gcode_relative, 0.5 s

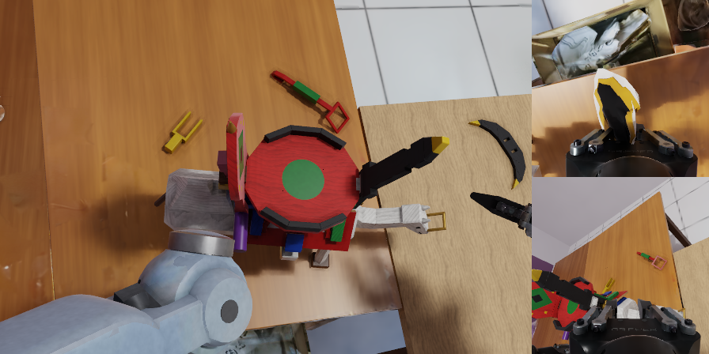R 490 -142 251, 58 60 -56, 8 -72 -69, 28. L 445 181 53, 24 -4 -97, 16 99 0, 15. Camera 294 213 872, 34 -16 -93, -6 -99 14

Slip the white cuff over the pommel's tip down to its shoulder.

T1 G91 G1 X0.0 Y0.0 Z0.0 A0.0 B0.0 C0.0 S28.6
T2 G91 G1 X0.7 Y0.4 Z2.6 A-0.1 B-0.1 C-0.1 S0.0
